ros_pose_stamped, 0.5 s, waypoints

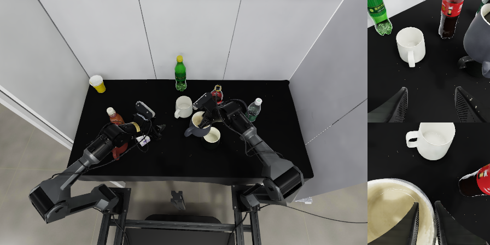R 313 -116 221, 44 28 -85, 69 -72 11, 14. L 263 84 249, 54 -51 -67, -67 -74 2, 48. Camera -120 -35 977, 47 2 -88, -1 -100 -2
right_pose: {position: {x: 0.3127, y: -0.1162, z: 0.2205}, orientation: {x: -0.888, y: -0.372, z: -0.267, w: 0.048}}
right_gripper: {position: 0.0142}
left_pose: {position: {x: 0.2628, y: 0.0836, z: 0.2490}, orientation: {x: 0.854, y: -0.325, z: 0.375, w: 0.155}}
left_gripper: {position: 0.0477}

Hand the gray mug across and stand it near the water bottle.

right_pose: {position: {x: 0.3075, y: -0.1800, z: 0.2397}, orientation: {x: -0.904, y: -0.305, z: -0.297, w: 0.030}}
right_gripper: {position: 0.0000}
left_pose: {position: {x: 0.2761, y: 0.0771, z: 0.2081}, orientation: {x: 0.880, y: -0.340, z: 0.308, w: 0.126}}
left_gripper: {position: 0.0479}
